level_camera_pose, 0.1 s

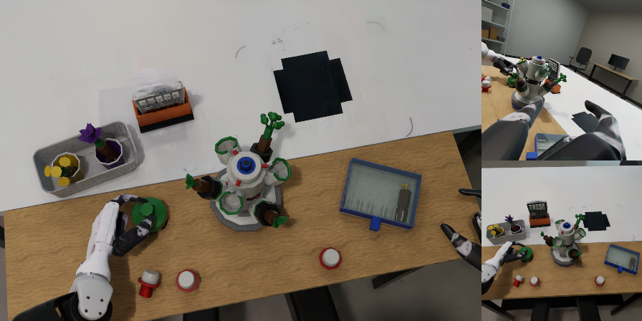R 322 786 209, -88 -3 48, 46 -31 83, 51, tips 1 86 170, 0 153 180, -12 94 122, -29 102 125, -46 105 121. L -169 943 255, 76 50 41, -46 -2 89, 24, tips -2 106 157, -3 156 162, 11 110 106, 31 106 108, 49 108 108. Camera 1005, 0 94 35, 100 0 0
R581696302412497548546469583051t500500500i500500500m500500500r500500500l500500500 L458736314576550541454498589024t500500500i500500500m500500500r500500500l500500500

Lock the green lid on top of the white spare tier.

R581696302412497548546469583050 L457731313576551541454498589000
